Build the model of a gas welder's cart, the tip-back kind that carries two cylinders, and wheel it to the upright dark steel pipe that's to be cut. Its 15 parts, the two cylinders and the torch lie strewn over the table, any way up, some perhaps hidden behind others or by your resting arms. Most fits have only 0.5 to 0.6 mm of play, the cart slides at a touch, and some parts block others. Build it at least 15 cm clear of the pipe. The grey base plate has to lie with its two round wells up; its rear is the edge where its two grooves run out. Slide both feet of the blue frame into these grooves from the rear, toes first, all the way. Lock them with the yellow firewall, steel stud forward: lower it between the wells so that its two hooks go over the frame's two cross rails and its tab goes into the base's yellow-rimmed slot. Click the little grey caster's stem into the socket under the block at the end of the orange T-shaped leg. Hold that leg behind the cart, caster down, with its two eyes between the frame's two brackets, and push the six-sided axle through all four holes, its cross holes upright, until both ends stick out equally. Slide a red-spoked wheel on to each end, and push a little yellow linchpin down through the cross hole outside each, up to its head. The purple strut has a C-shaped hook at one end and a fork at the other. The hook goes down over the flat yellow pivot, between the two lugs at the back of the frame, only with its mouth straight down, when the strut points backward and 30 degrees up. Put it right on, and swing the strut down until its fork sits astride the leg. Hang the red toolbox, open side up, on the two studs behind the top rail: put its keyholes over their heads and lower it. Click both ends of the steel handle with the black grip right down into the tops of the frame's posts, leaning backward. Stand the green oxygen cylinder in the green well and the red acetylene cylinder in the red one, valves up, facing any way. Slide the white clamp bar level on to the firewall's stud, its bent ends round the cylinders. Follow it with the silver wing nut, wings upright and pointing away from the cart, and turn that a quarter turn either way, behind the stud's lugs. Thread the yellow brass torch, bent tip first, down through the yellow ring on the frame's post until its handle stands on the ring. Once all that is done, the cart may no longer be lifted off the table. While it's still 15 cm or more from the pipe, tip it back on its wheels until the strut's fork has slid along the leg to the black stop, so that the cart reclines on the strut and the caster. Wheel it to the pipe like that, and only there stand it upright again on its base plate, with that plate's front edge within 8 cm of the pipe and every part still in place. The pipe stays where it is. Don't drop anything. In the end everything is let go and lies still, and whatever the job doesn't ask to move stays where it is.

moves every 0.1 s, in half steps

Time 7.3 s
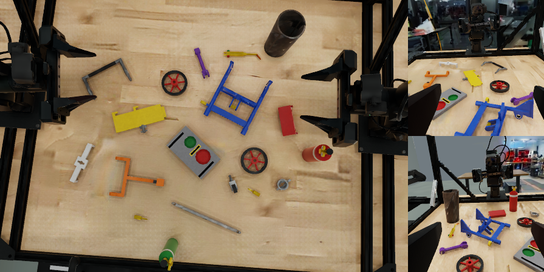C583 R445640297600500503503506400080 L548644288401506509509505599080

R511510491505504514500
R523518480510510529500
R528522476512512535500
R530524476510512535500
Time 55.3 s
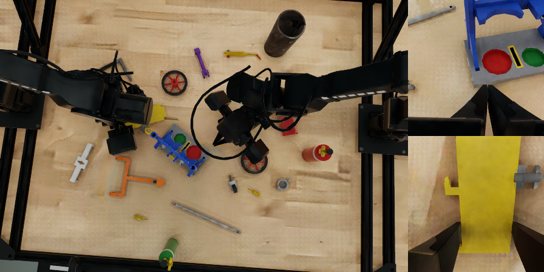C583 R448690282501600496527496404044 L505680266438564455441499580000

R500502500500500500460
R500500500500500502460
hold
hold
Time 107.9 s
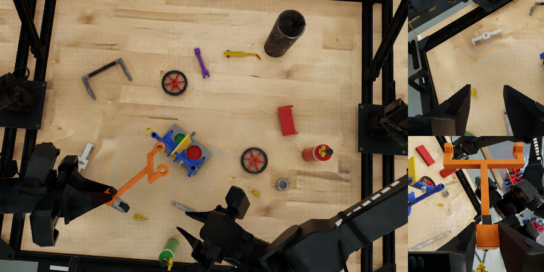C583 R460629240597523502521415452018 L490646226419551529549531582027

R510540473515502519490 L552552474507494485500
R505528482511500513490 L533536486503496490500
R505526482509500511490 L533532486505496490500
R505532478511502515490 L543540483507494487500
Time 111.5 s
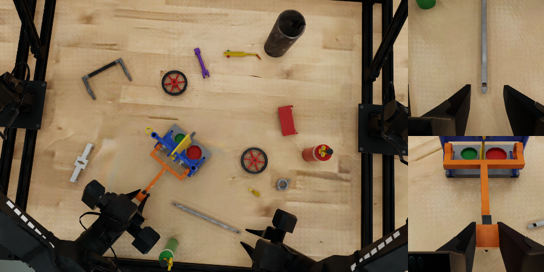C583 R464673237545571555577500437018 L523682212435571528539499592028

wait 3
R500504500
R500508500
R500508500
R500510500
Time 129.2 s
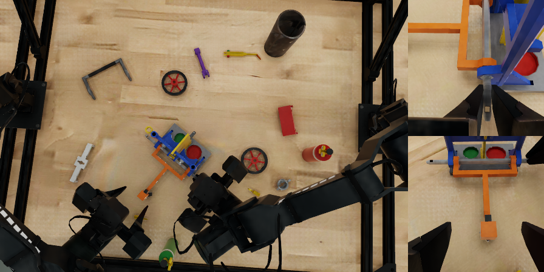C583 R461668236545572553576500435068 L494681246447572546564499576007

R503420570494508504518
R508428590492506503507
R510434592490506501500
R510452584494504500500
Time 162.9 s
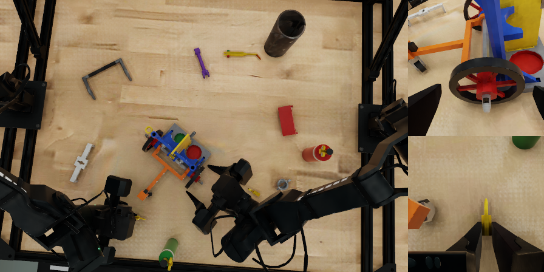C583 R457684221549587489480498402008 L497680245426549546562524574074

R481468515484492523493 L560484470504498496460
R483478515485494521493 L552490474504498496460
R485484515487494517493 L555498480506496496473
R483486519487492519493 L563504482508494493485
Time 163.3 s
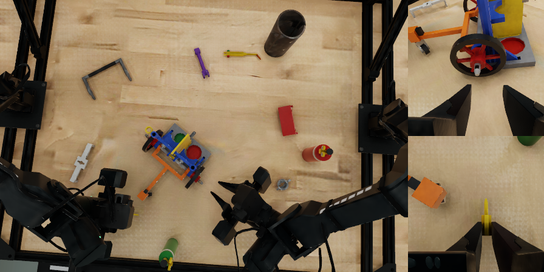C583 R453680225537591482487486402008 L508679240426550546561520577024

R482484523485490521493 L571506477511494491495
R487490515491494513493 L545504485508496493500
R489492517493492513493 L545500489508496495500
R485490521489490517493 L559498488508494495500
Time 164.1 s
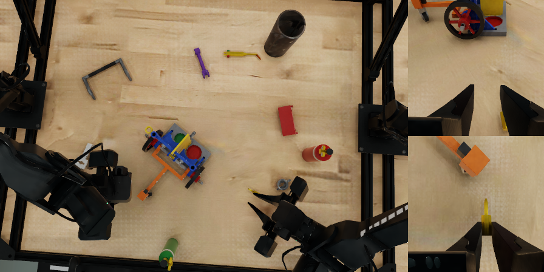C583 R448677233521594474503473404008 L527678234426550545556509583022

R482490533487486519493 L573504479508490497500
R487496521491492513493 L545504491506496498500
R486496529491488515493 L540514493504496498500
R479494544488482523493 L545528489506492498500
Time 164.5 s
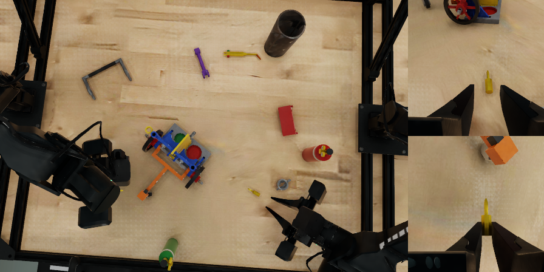C583 R445675240512594468517467407008 L540680231425550543551503586022

R476496558484474527493 L524530498504492500500
R476498558484474527493 L489522511
R480502557484472525493 L481510511
R482504557486470523493 L494504504
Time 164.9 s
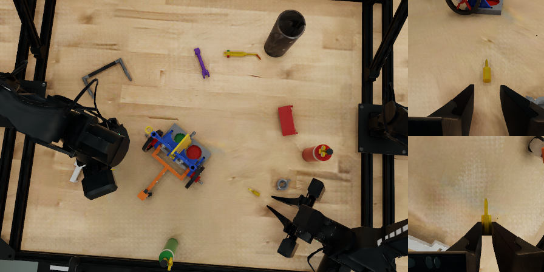C583 R440675252502591459542462417008 L540684232423549542549503587022

R482508555488468523493
R486508555488468523493
R490510553487468521493
R493512551487468521493
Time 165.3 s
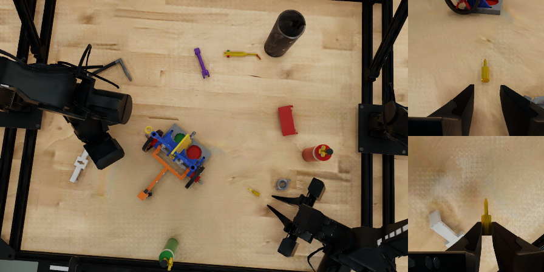C583 R438677263498588452565464433008 L540684232424549542549502587022

R497510544487468519493
R501508540487468519493
R508506536485466519493
R514504531485468521493
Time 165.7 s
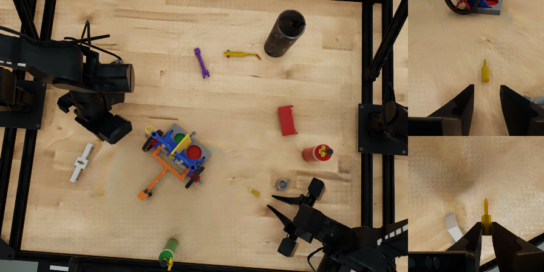C583 R438679270499583445580468450008 L540684232424549542549502587022

R522498527483468519493
R528494522483470519493
R533490516479470519493
R539486511479470519493
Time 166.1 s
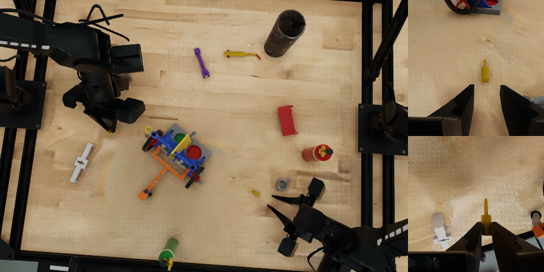C583 R444678275502575434594476476008 L540684232424549542549502587022

R544482505477472520493
R550478503475474520493
R554474498473476520493
R554474496475476520493
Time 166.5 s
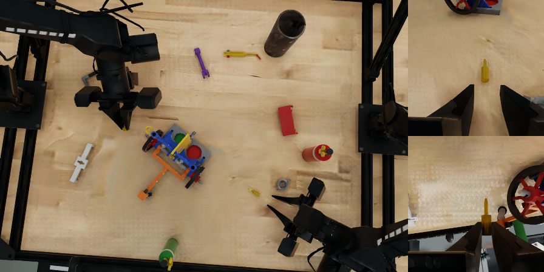C583 R452675276505565424599486494008 L540684232424549542549502587022

R534482496485486513493
R530486494487490509493
R530486492487492509493
R532484492487490509493
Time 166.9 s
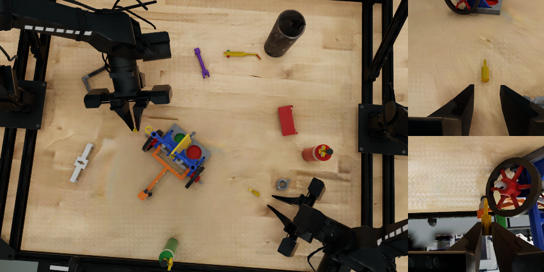C583 R460671274507556417600496505008 L540684232424549542549502587022

R526488494489492509493
R516494497492496505493
R510502495
R506508496
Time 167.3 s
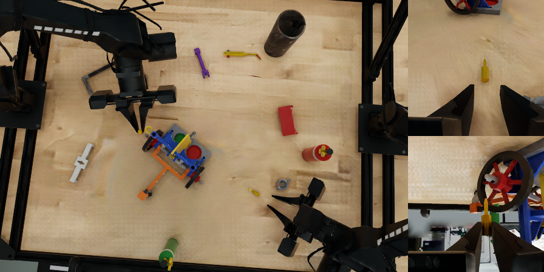C583 R462671273507552415600500508008 L540684232424549542549502587022

R506510496
R506508496
R506508498
R504508498
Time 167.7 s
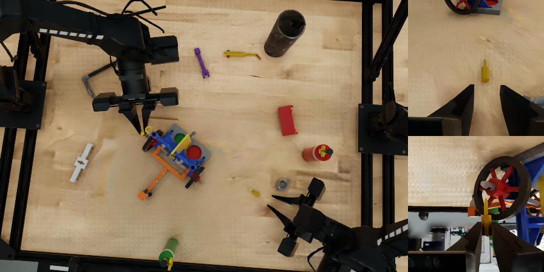C583 R463673273507552415600499508008 L540684232424549542549502587022

R504508496
R504506498
hold
hold
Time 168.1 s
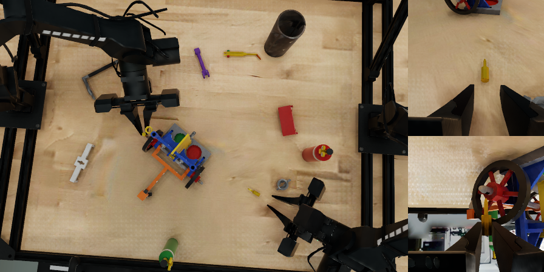C583 R464674272507552415600499508008 L540684232424549542549502587022

hold
hold
R502502500498500502493
R502506500
R500508498
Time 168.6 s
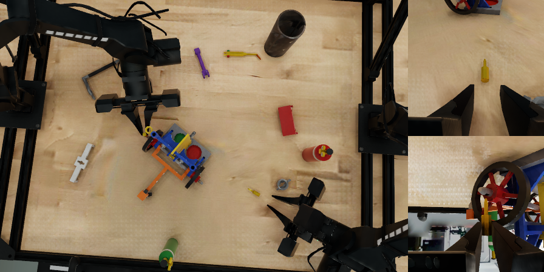C583 R464675272507552415600501508008 L540684232424549542549502587022

R500508500
R500508500
R500510500
R500510500
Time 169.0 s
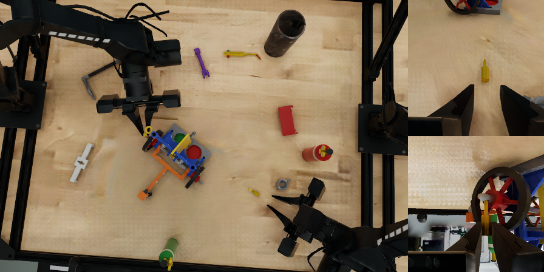C583 R464676272507552415600501508008 L540684232424549542549502587022

R500510500
R500508500
R500508500
R500510500
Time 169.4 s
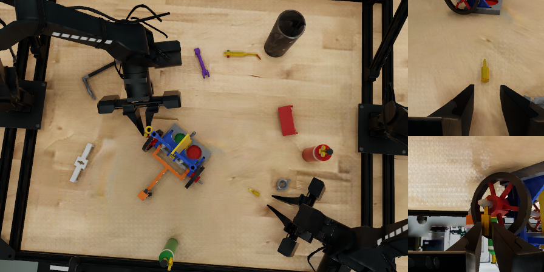C583 R464678272507552415600501508008 L540684232424549542549502587022

R500510500
R500508500
R500508500
R500506500
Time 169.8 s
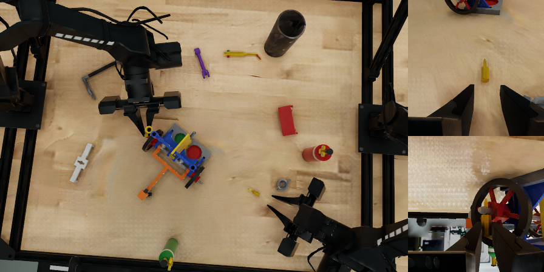C583 R464679272507552415600501508008 L540684232424549542549502587022

hold
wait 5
R500502500498500500514 L488508507
R500500500498500500514 L479512511
R498500500500500500511 L477514514
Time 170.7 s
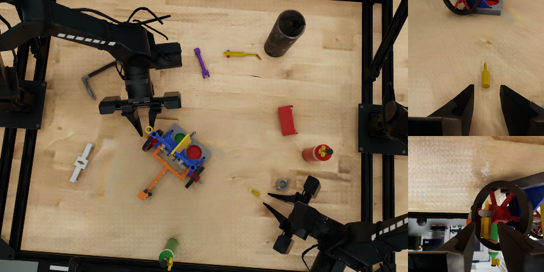C583 R464680272507551414600501508020 L538685233424549542549503587022

L483512509
L488508507502502498500
L492506507
L492506505
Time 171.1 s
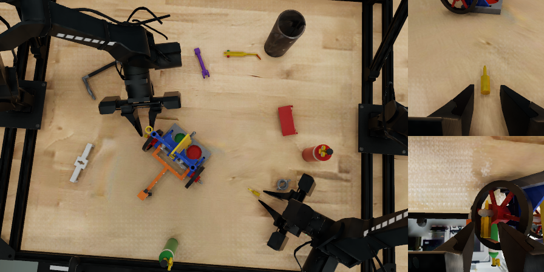C583 R464680272507551414600501508021 L535687235424549543550502586022

L490506505
L492506503
L494506504
L492504505
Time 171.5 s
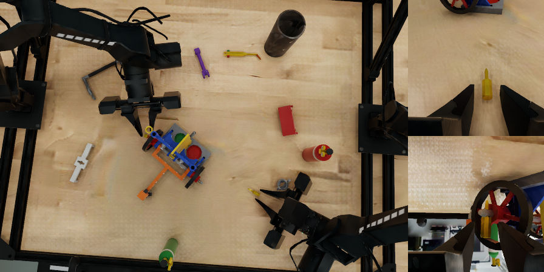C583 R464680272507551414600501508021 L533688236424549543550502586022

L494504504
L496504502500500500479
L500502500500500500479
L502500500500500500490
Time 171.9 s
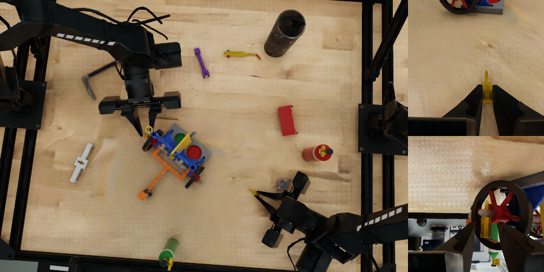C583 R464680272507551414600501508021 L532688236424549543550502586008

L502500500500500500493
L500502500500500500493
L500500500500500500493
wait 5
R499490518 L498482500
R494480534 L498466500500498498493
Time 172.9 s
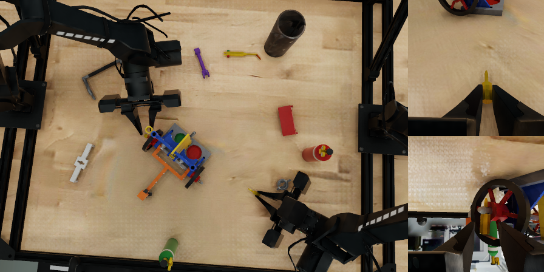C583 R464678274507551414600501509021 L533687236424550543550502587008

R503478550510500503508 L480460497501490488493
R514482555518498507508 L464464496503484478493
R527490550529496508505 L456470495504478476493
R535498546535496508500 L458474497506476476493
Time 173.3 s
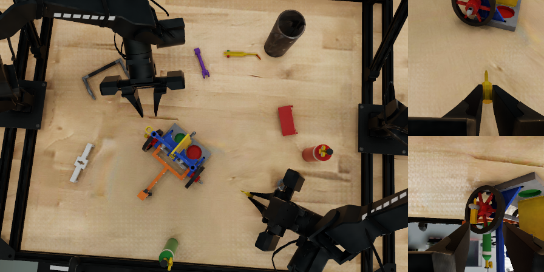C583 R467675285506563422599503510028 L526680236428559536540493592008

R537502542539494509500 L462480501510474477493
R537502544539492507500 L464482500510474477493
R539502543539492507500 L464484504513476479493
R541502545539492507500 L464484504515476481493
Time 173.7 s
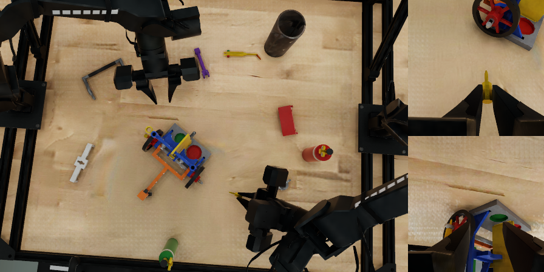C583 R474676292505580440599505515028 L520678236432568529523483596008

R541502545539492507500 L468486504515476481493
R537502546537490508500 L470486504515474479493
R539500543537490508500 L482492503541452477493
R537500544537492508500 L494498500565430476493
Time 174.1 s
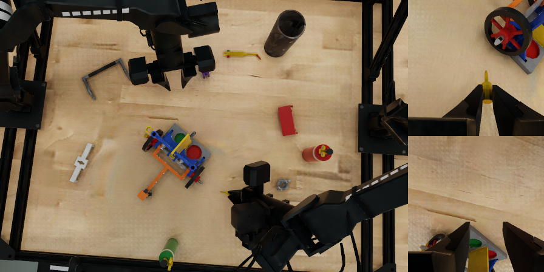C583 R483676302503594466598505521028 L514675237437573525491460591008

R537502544539492507500 L500502500576418473493
R537500544539492507500 L498500500574418473493
R535500544539492507500 L498498500574418473493
R535500544539494509500 L500498500574416473493
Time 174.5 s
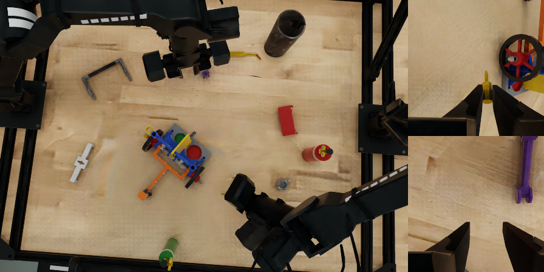C583 R491676311499600492596504527028 L514676236436573525438432540008

R533500542539492509500 L500498500574416473493
R533498540539492507500 L500500500576418473493
R531502540538492505500 L488496503553440476493
R531502542538492503500 L476490506529464480493
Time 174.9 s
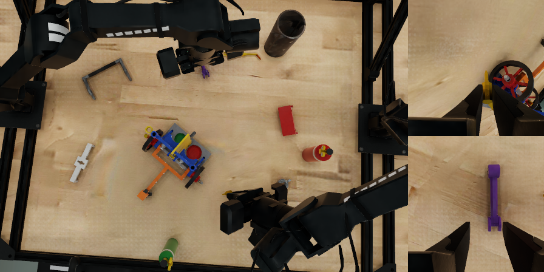C583 R496676318493599515595502531028 L514676236437573525423440478008

R516516529522494503500 L470486508517476481493
R503532516508498501500 L472488508519476481493
R494526506 L474490508519476479493
R500510500 L474490508519476481493
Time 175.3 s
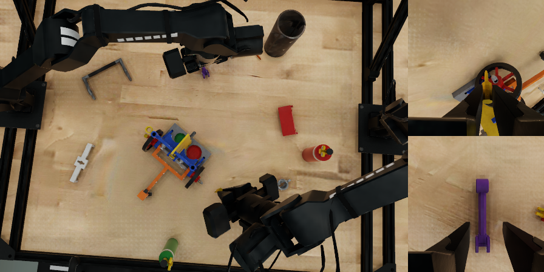C583 R498680322493597525594499533028 L508674237444579524420455460008

L476488508519476481493
L476488508519476481493
L479488509521476479493
L479490509521476479493
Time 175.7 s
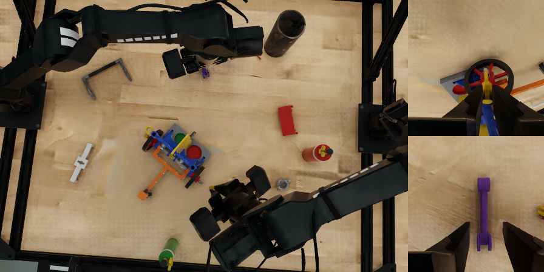C583 R498680322492596525594499533028 L504672239451584525423473442008

L481490509521476481493
L481490509521478481493
L481492509521478483493
L481494509519480485493
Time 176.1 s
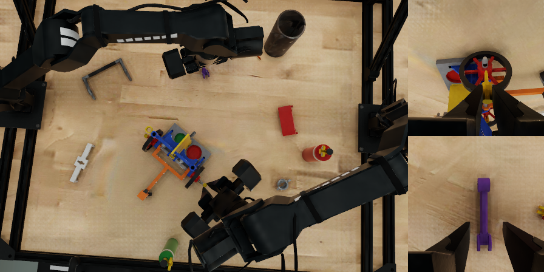C583 R498680322492596525594499533028 L500670241459586530432494426008

L486496507511486489493
L492504505504494496493
L494510502
L494510502
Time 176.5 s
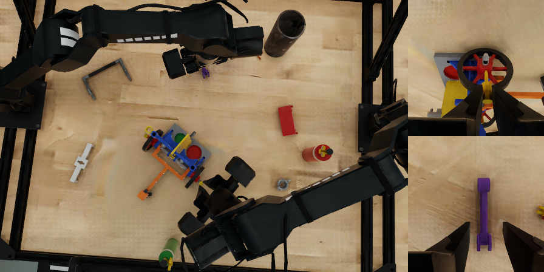C583 R498680322492596525594499533028 L498671242461586532436499423008

L496508504
L496508504
L496510504
L496508504
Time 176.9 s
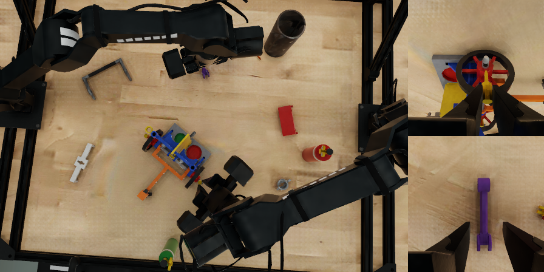C583 R498680322492596525594499533028 L497673242461586531436499423008

hold
hold
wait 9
L500502498
L500506498
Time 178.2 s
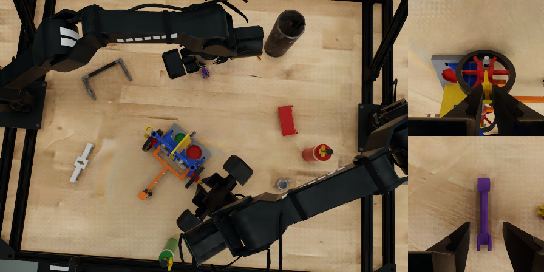C583 R498680322492596525594499533028 L497674243461586531436499423008

L500510500
L500510500
L500512500
L500510500
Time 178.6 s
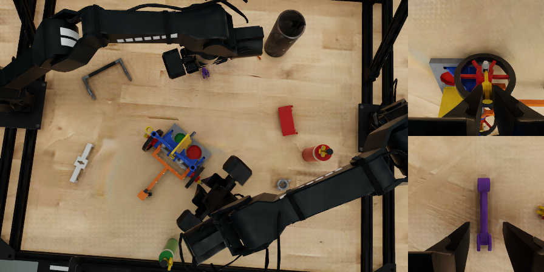C583 R498680322492596525594499533028 L497675242461586531436499423008

L500510500
L500510500
L500510500
L502510502
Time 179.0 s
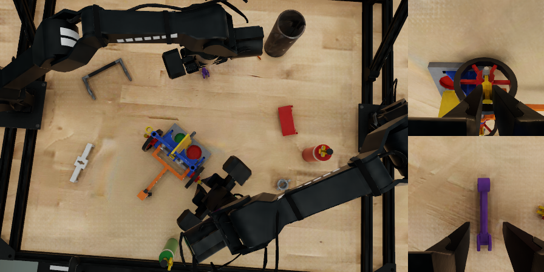C583 R498680322492596525594499533028 L497677242461586531436499423008

L500508500
L500510500
L500510500
L500510500
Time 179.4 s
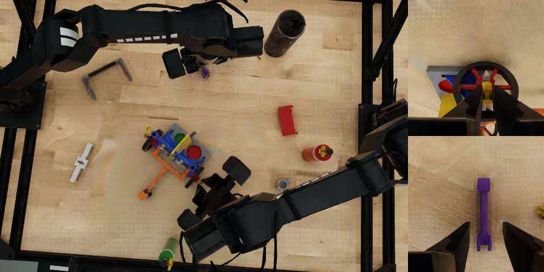C583 R498680322492596525594499533028 L497679242461586531436499423008

L500508500
hold
hold
hold
R498516504 L500502500500500500514
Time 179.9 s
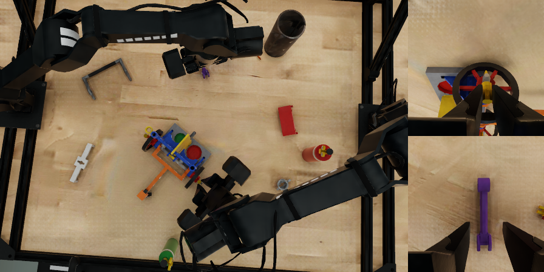C583 R498680322492596525594499533028 L497679242461586531436498423008

R499528508 L502502502500500500514
R499528508 L502502502500500500511
R498522506
R498520504
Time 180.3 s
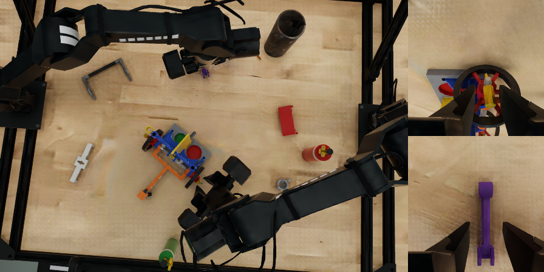C583 R497685323492596525594499533028 L497680242461586531436499423020

R498518502
R500514502
R500510502
R500508502
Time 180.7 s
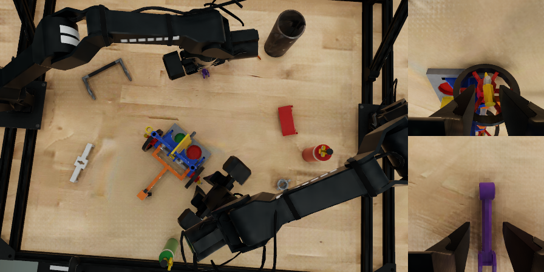C583 R497687324492596525594499533028 L497679242461586531436499423020

R498510504
R498512502
R500510502
R500508502
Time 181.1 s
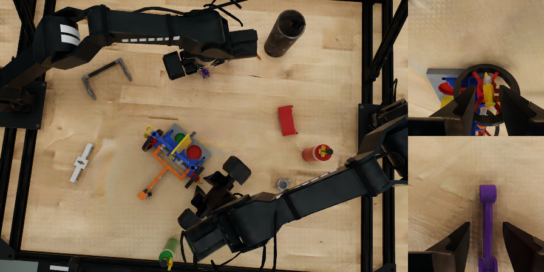C583 R497689324492596525594499533028 L497680242461586531436499423020

R498506502498500500472
R498504500498500502472
R500502500500500502484
R502500500500500500493
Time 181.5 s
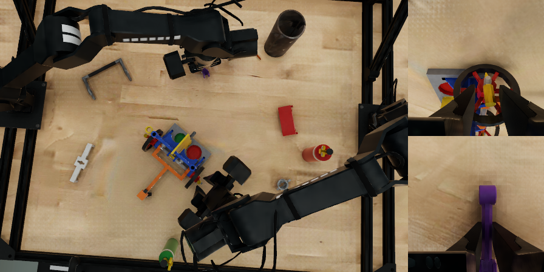C583 R497689324492597525594500533008 L497680242461586531436499423020

R500500500500500500493
R498502500500500500493
hold
hold
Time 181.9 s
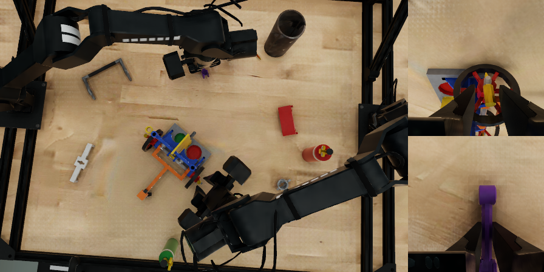C583 R497690324492597525594500533008 L497680242461586531436499423020

hold
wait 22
R498482498
R496462498
R493446480494510500493 L506484494
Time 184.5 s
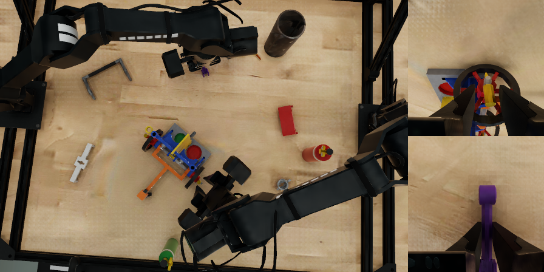C583 R496685324492597524595500532008 L498679242461586531436499423020

R487442461490518503493 L511472491
R487452461490518503493 L511470489
R489454459492516501493 L524478500498506498519
R489452453492518501493 L537484512496510494519
